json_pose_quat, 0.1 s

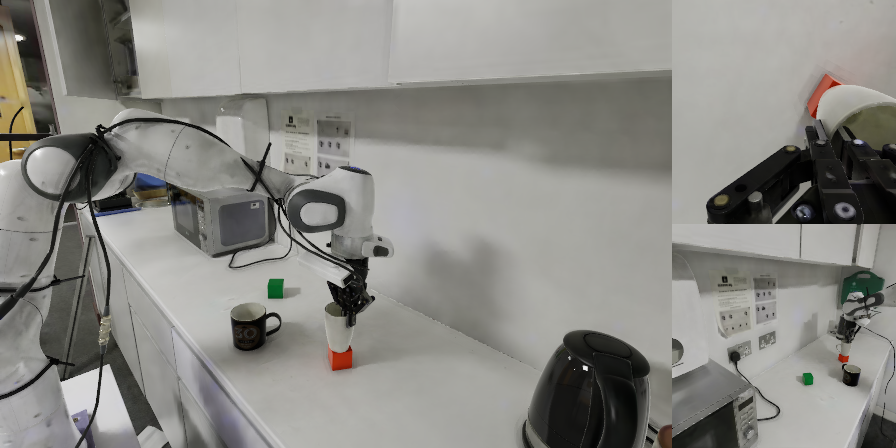R 562 -317 139, -1 0 -100, -2 100 0, 9. Camera 87 -786 577, 64 70 -30, 74 -67 3
{"arm": {"position": [0.562, -0.317, 0.139], "rotation": [0.006, 0.011, -1.000, 0.002], "gripper": 0.009}}

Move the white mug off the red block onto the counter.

{"arm": {"position": [0.563, -0.319, 0.133], "rotation": [0.000, 0.015, -1.000, 0.002], "gripper": 0.000}}
